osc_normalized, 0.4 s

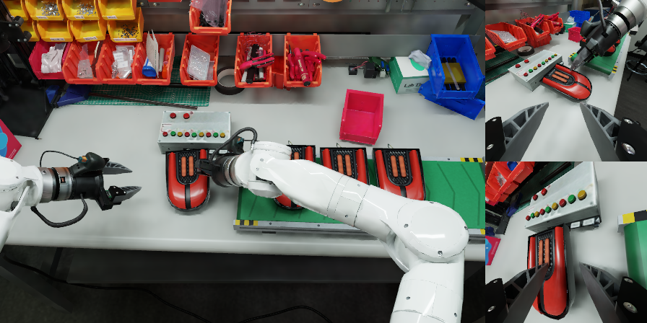R 571 96 54, 47 51 -73, 5 -83 -55, 50. L 514 272 123, 39 -69 -61, -87 -49 0, 49. Camera -9 -12 965, 56 2 -83, -2 -100 -4

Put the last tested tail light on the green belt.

[0.027, 0.031, -0.042, 0.000, 0.000, 0.000, -0.23, 0.000, 0.000, 0.000, 0.000, 0.000, 0.000, -0.24]
